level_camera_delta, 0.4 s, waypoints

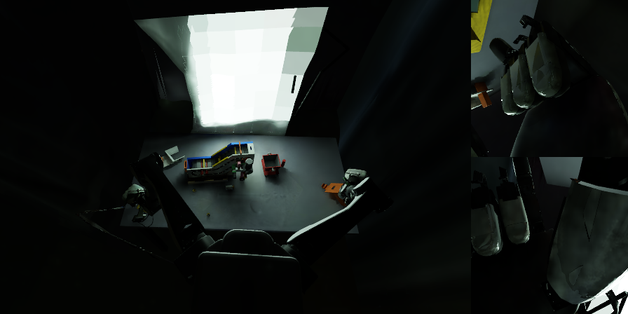R 586 1118 529, -9 99 8, -64 1 -76, 87, tips 26 127 75, 26 15 83, 27 73 8, 43 70 -3, 56 69 -17. L -435 1173 492, 20 87 46, -92 1 39, 36, tips 26 -100 81, 27 -37 83, 22 -72 16, 38 -71 6, 54 -70 -5. Camera 1221, 1 84 54, 100 -2 0

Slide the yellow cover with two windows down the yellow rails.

R499500499499500500505t500500500i500501500 L500514506501501501506t500501500i500498500m500500500r500500500
